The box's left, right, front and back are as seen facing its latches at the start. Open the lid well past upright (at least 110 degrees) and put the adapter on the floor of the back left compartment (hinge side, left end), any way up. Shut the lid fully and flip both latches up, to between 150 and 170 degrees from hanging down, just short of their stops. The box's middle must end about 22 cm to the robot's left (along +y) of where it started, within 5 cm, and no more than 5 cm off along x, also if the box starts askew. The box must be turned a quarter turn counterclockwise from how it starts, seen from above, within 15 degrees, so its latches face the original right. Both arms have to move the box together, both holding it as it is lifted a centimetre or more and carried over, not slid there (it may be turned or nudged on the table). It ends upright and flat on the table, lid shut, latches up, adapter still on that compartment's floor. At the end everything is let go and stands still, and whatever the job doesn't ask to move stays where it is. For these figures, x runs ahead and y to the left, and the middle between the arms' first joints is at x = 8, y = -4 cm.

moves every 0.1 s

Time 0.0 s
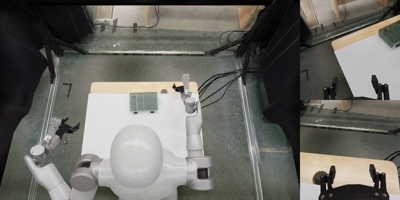C571 R548823390490560579599500513071e557783257 L386786317533556576591502459071e408762203

Re515497501
Re529493503
R504499501e536490505
R504499501e536488507
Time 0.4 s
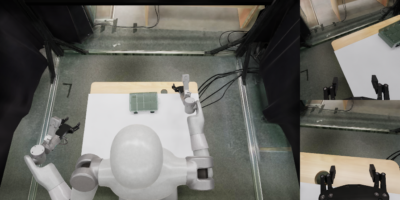C571 R547823389489560579599501513071e567780258 L386786317533556576591502459071e408762203

R504499501e535486509
R504499501e534484510
R506500501e536480513
R508502500500500496500e538476514
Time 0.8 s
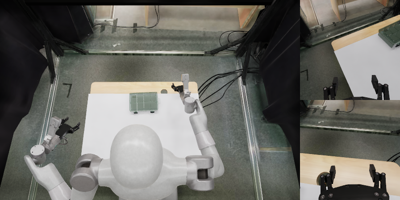C571 R546822390488559580599501514071e577775261 L386786317533556576591502459071e408762203

R509503498499501497500e538473516
R508504497e537471518
R508504497e535468519
R509505497e532466521
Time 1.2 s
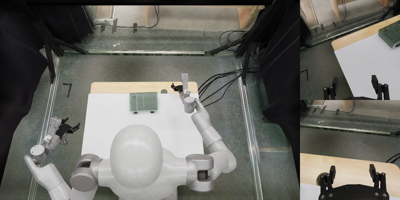C571 R545822391488559580599500515071e588767266 L386786317533556576591502459071e408762203

R511505497e530464522
R511505497e527463523
R512505497e523462524
R512505497e518467521
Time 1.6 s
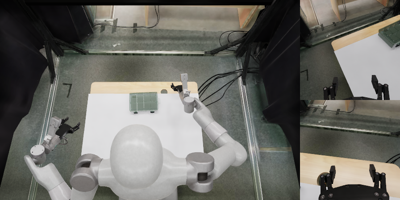C571 R545822391488559579599500515071e595758273 L386786317533556576591502459071e408762203

R513505497499503499500
R512505497
R508506496
R505505496
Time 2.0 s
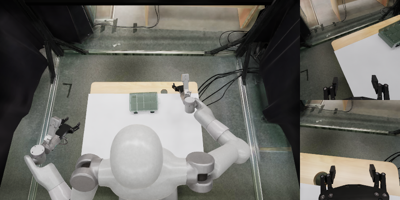C571 R547822390489560579599499514071e597754275 L386786317533556576591502459071e408762203

R503503498
R501503498
R500502498
R501502498
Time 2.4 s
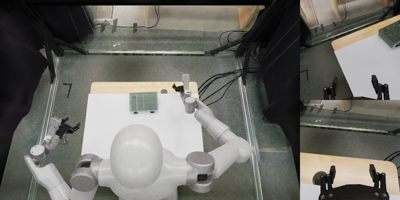C571 R548823390490560579599499513071e597753276 L386786317533556576591502459071e408762203

hold
hold
hold
R497502496503494498500 L508506507499504502500
R495505491505489496500 L516512513497509503500
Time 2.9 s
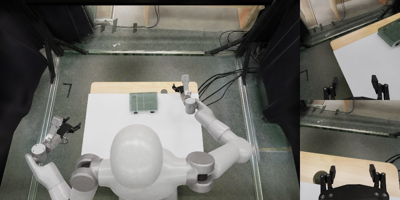C571 R547823389487558581598497518071e598752275 L388788319534558574590503456071e406762204

R492509485507483493500 L529519520496514505500e467487508
R488511481510478492500 L536525524495517506500e460484513
R486513478512475490500 L547534524493522507500
R485515476512473488500 L550536528493524508500
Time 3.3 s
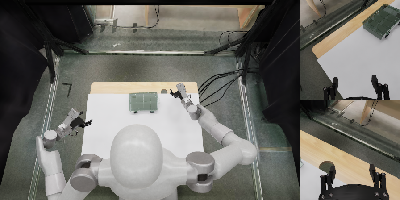C571 R541825384469548582588482544071e601750273 L401797327544565562578506438071e393758210

R481515475513470487500 L555537532493525509500
R480513476515468487500 L556538534493526510500
R479511476515468488500 L557538533493526509500e470498578
R476511476515469488500 L556538534493526509500e486504584
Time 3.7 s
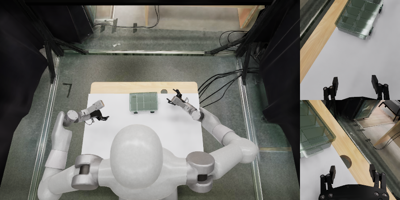C571 R531830372439540568550452573071e600750275 L427816339553578532545506411071e380758240

R476510478514471488500 L551536532494525510500
R476510479513472489500 L551531532495524509500
R479508481512475491500 L546527528496520506500
R481507483511478492500 L541523525496517505500
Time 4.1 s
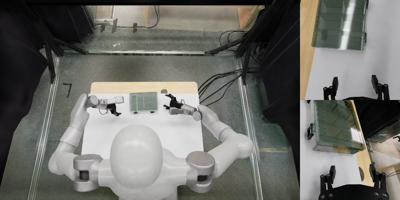C571 R521834363422540548511434574071e597751279 L446830349550586510515502401071e387763268

R485505487508484494500 L528518517496513505500e518496547
R488503489506488495500 L522512512498510503500e511491536
R493502494503494498500 L507507507499505502500
R497500499 L504502502
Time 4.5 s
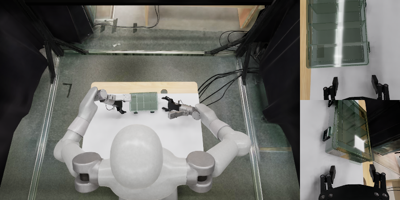C571 R518835359418542539497429570071e596751281 L453834353547588501503500400071e393762280

hold
hold
hold
R494500498500500500479 L502504500500500500460
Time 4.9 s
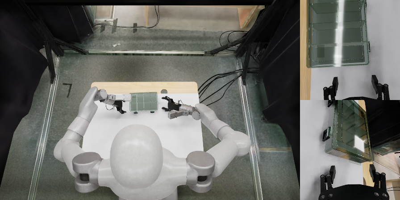C571 R517835359418542540497429570068e595751282 L453834353547588501503500400065e393762280

R489499497500501500479 L505508500500500500460
R484498495500501500485 L508512500500500500466
R483499494 L509514499500500500486e502498505
R487499496 L507513498e500497505
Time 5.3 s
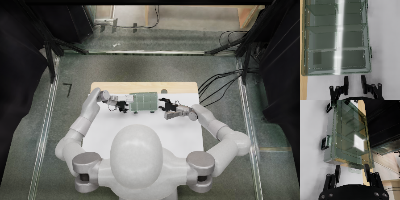C571 R513834359419542541498428570050e595751281 L457838353548588501504500400027e395763281

R490499498 L503510499
R494498498 L501505501
R495496498 L501502500
R497493499
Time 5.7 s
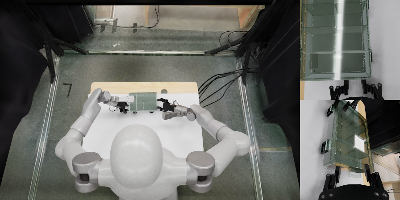C571 R509833358418542540498429570050e595751281 L457841352547588501504499400027e395762282

R499491501 Le495494504
R499487503 Le495493504
R498484503500501500500 L498500501
R497482504
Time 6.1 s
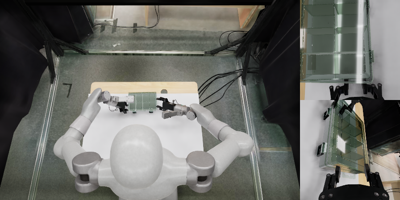C571 R508828358419542540498429570050e597748281 L457841353547588502503500400027e394761283

R496482504500500499500
R495479507498500497500
R495477510496500495500
R495474515494499494500 Le495493504
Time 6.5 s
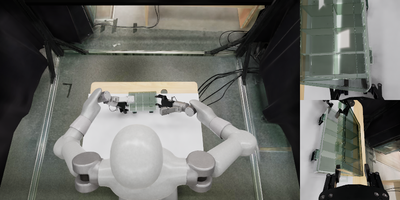C571 R506821360421549537494434575050e599744283 L457841352548588501504500400026e393761283

R497473518493499492500 Le495493504
R498473523492500491500 L494486495
R497473525491501492500 L492472489
R495475529490502492500 L491467482
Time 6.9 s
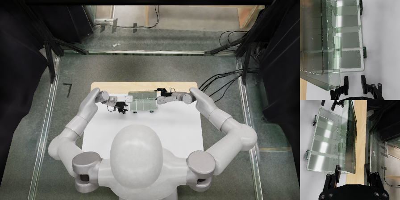C571 R506813368428563529488447584050e597739289 L455834350547588502504500400026e389757281

R494477532489503493500 L493470477
R493481534490506495500 L503483471500503502500
R492486534491508496500 L511495467500505503500
R492494531491512499500 L524501459500509506500
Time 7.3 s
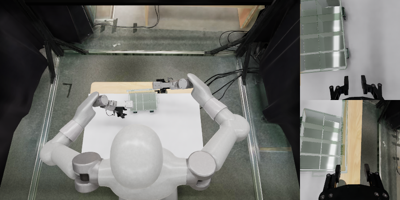C571 R505807380435572525494462592050e590736298 L456827339543590501499501400026e383754276

R492497530491515501500 L529503454500511508500
R494504526490517503500 L538502449500514509500
R493507524490519504500 L540503447500515510500e509500517
R494511518491517504500 L542502448500516509500e513501522
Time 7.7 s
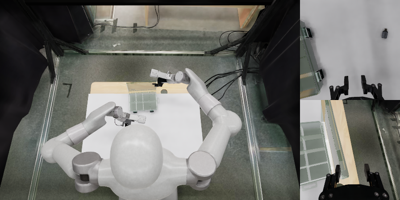C571 R504808391439573531517474595050e583738303 L467829322531595496484501401026e384755278

R494514512492514504500 L537503452501515509500
R496511508494510503500 L532504458500511506500
R497509504495507502500 L526505462499508504500
R499505502498503501500 L518513469499504502500
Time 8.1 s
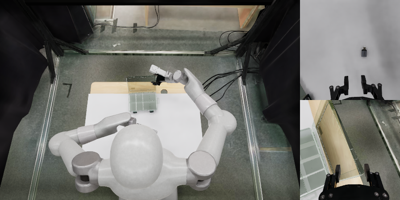C571 R502812395440573534533483593050e579741304 L480830305520598495469501405026e392758285

R499503500 L516521472e510507502
R500502499 L510526477e508507499
R500502499 L506526482
R500502499 L502516489
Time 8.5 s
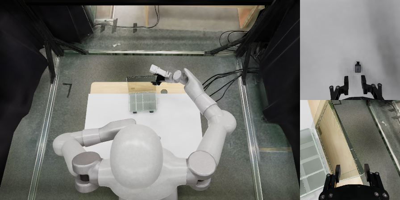C571 R502812395440572534533483593050e578741304 L484839299520598494469501405026e396762284

R500502499 L500507492
L498502496
L498502496
L498502496
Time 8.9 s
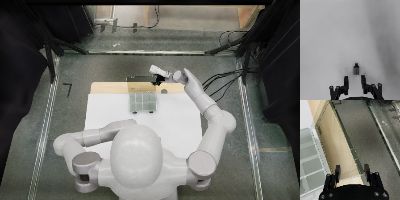C571 R502812395440573534533484593050e578742304 L484839298520598494468501405026e396762284

L498502496
L499501497
hold
hold
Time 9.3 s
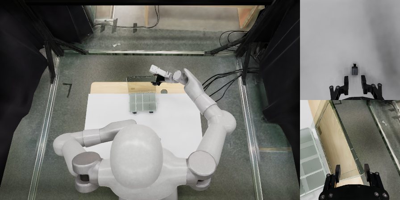C571 R502812395440573534533484593050e578742304 L484840298520598493468500405026e396762284

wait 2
L502505498500503500500
L504510497500506500500
L506511498500504500500
L507510498
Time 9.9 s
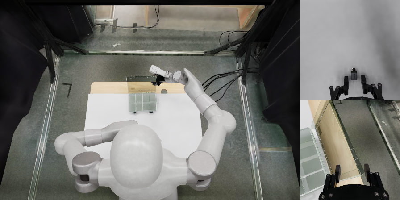C571 R502812395440573534533484593050e578742304 L485843297519598492463500407026e398763285

L506507498
L503506497
L501503499
hold
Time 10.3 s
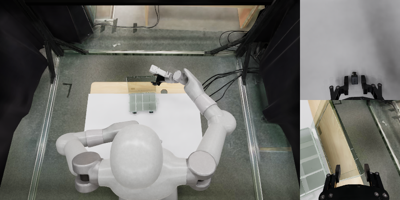C571 R502812395440573534533484593050e578742304 L487844296520598492463500407026e399764284

hold
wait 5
L500502499500501500474
L501503499500501500474
L500502500500500500484
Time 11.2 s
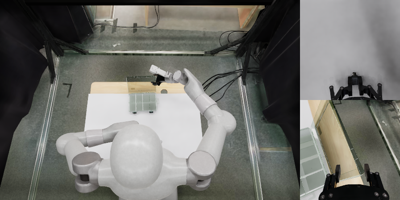C571 R502812395440573534533484593050e578742304 L487845296520598492463500407012e399764284

L499502500500500500489
L495492508501499499489
L492482517502497497489
L490471531503495495490
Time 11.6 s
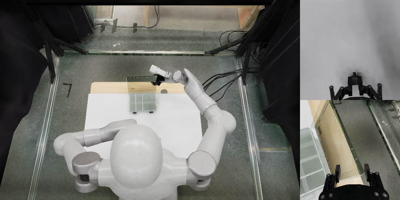C571 R502812395440573534533484593050e578742304 L485840300523597494465502406012e396762284

L488466538503495494490
L487471545503494495490
L487478546503494496490
L486488549501494499490
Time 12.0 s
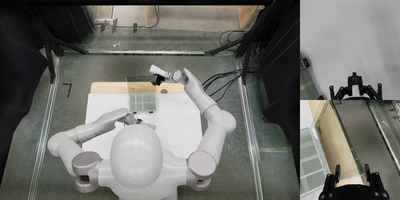C571 R502812395440573534533484593050e578742304 L480830317529596499473507404012e391756285

L484495551500493501490
L483498558500492502490
L481498561499492503490
L480497564498491504490
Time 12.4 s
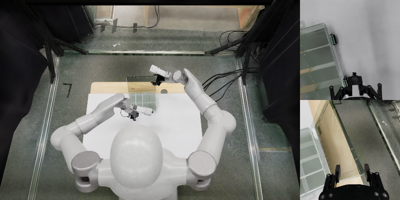C571 R502812395440573534533484593050e578742304 L473830340525597500484504401012e396754293

L481497564498491505490
L483497559499492505490
L484497553499493504490
L487499540498495503490e520483524
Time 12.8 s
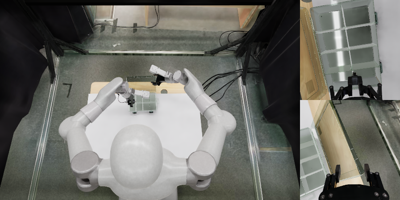C571 R502812395440573534533484593050e578742304 L467830362520598499494501400012e405750302

L490499530498496503490e517483520
L493498517500498503490
L498498506
hold
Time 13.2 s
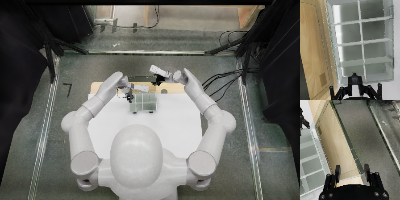C571 R502812395440573534533484593050e578742304 L465830368517599499497500400012e409746307

hold
L500506501
L499513503
L499520501
L500523500
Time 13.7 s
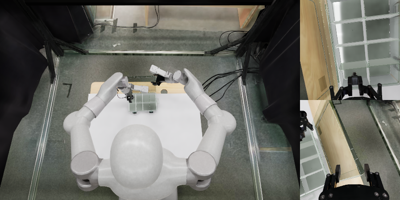C571 R502812395440573534533484593050e578742304 L465835369517599500497500400012e411747307

L501520498
L501516498e506500502
L500508499e502497503
L498502501
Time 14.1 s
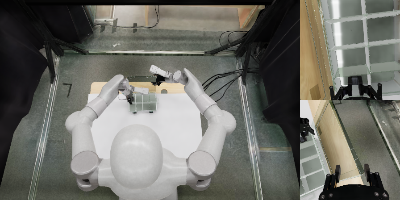C571 R502812395440573534533484593050e578742304 L465840369517599499497500400012e413748307

hold
hold
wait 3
L500500500500501500514
L500500500500501500507
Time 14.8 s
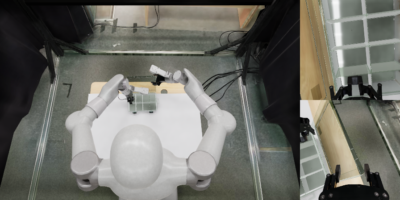C571 R502812395440573534533484593050e578742304 L465840369517599499496500400013e413748307

L500500500500500500505
hold
hold
hold
L500492500
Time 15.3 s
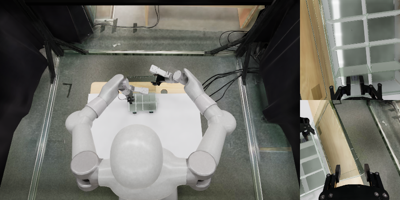C571 R502812395440573534533484593050e578742304 L465840369517599499496500400018e413748307

L500484500
R500499498 L500477501
R500498497 L500475501
R501495494 L491477503501501499500
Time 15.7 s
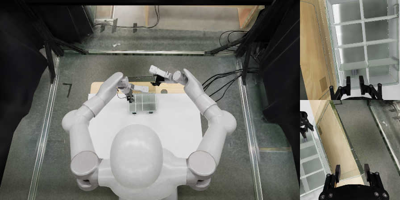C571 R502812394440573534532484593050e579741303 L464832369517599499496500400018e409745307

R503493491 L482480504502502499500
R505492485502495498500 L469483506502502498500e475483495
R506492481505490497500 L463484507503503498500e474482494
R509492477510482495500 L463488510504502500500
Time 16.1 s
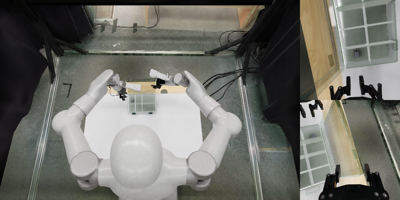C571 R502809388439573531525480595050e584740301 L455826371520598501493503400018e401740306

R510493474514476494500 L474492509503502499500
R511498473515477496500 L488496510
R511502472514479498500 L495499512502499500500
R510510469514485502500 L502500513
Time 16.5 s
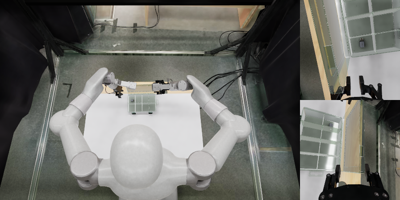C571 R504808376433569526490457589050e592737296 L448824375520598504491506401018e399738306

R508516467515491506500 L502500514502499500500e508495507
R508523466513496508500 L501500515503499500500e508494508
R508526468511498509500 L500501514502499501500
R506528473510500509500 L502502513501499500500
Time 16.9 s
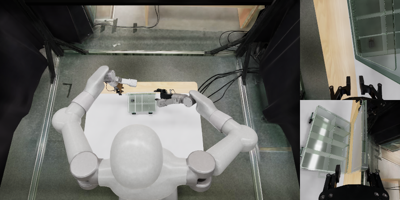C571 R505814366425557533489439578050e599740287 L449824380520598507493509401018e402737308

R505529477509501509500 L504502512501499500500
R505528482506501508500 L503503510
R505528486504501506500 L503502508501499500500
R502524491502500503500 L505503505
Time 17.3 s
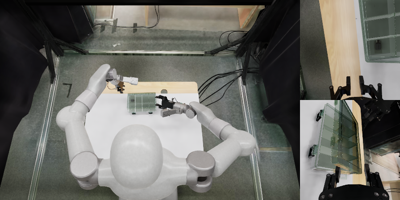C571 R507824359419543540497429570050e599746282 L450826384520598508494510401018e407737310

R501522494 L507504503
R503516498 L512505501
R504513498 L514506501
R509508500 L517507501
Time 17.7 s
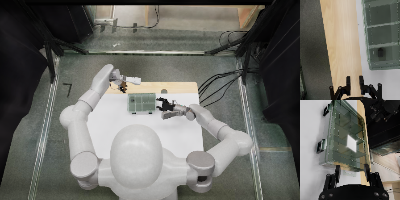C571 R508831358419543540497429570050e597749281 L455828385520597509495510401018e411738311

R513504501 L517507501
R512502490490504498500 L517507501
R510501478480507495500 L515507501
R509500463471508493500 L512505500
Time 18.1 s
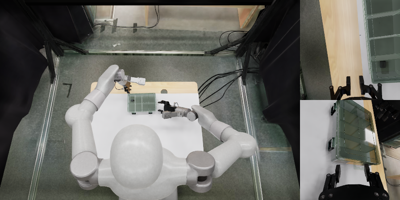C571 R512833351423554535500446584050e600746279 L462830386520597509495510401018e416740312

R511500457465509492500 L509504499
R511501460470508493500 L504502500
R509502468478506494500
R506502483488503497500
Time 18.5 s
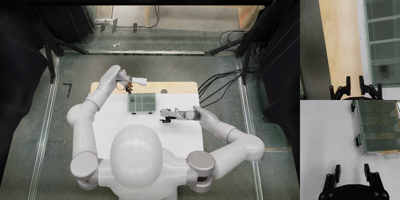C571 R515835335431570517506482598050e605741276 L464830385520597509495510401018e417740313

R503499496497501499500
R502498502
R502498502
R501499502
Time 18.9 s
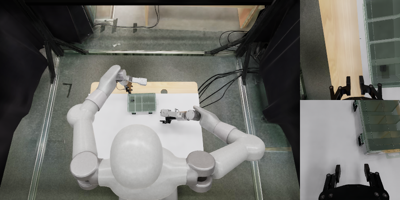C571 R515835335431571516507484598050e605740276 L464831385520598509495510401018e417740313

R501499502
hold
hold
hold
hold
